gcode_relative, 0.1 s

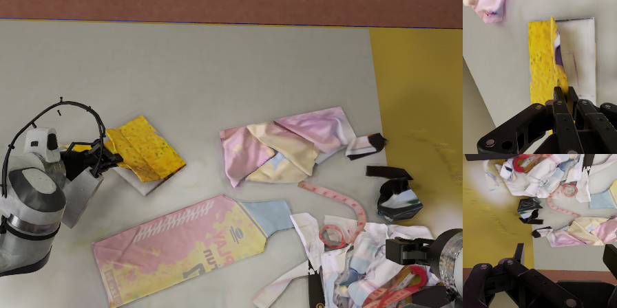R 342 -293 378, 44 -1 -90, -1 100 -1, 88. L 616 259 63, 49 -56 -67, -44 50 -74, 9. Camera 74 -11 1199, 45 1 -90, 3 -100 0

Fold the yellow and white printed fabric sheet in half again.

T2 G91 G1 X0.3 Y0.3 Z0.4 A0.0 B0.0 C0.0 S24.2
